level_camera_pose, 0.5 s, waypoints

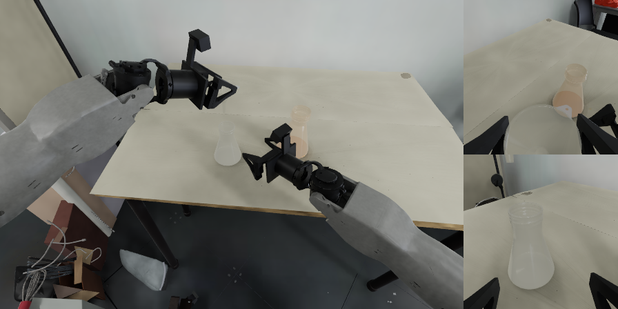R 66 455 429, -63 21 75, 77 0 64, 81. L -19 292 485, 78 33 53, 56 0 -83, 61. Camera 560, -1 74 67, 100 1 0
R516614357437521575577500564081 L495573371578533553556500417061

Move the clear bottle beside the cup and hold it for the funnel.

R508614356436517575576500565082 L495573371578533553556500417057
